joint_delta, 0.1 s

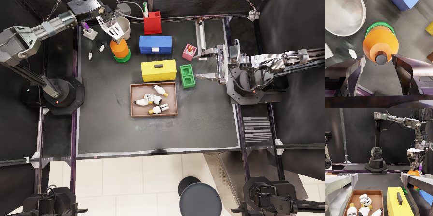R joints 0 -54 70 2 -15 -2, 9 -171 302, 2 100 -1, 100 -2 2, 68. L joints 37 2 12 2 73 -4, 229 177 168, 1 -1 -100, -79 -61 -1, 43. Camera -287 -21 1020, 19 -1 -98, -6 -100 0

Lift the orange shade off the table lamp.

L499510496500501503457
